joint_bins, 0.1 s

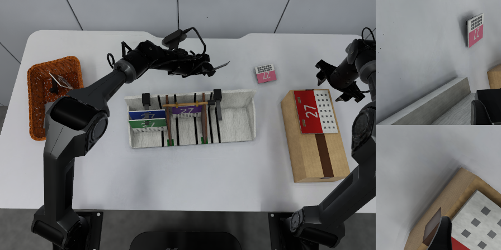R joints -18 115 -89 -8 59 37, 409 -452 140, 11 -15 -98, -78 -63 1, 65. L joints -26 130 -100 -59 38 19, 465 -51 169, 26 -72 -64, -16 -69 71, 32. Camera -5 3 877, 37 -1 -93, 0 -100 1

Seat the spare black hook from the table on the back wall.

128 128 128 128 128 128 168 126 129 125 129 130 139 0
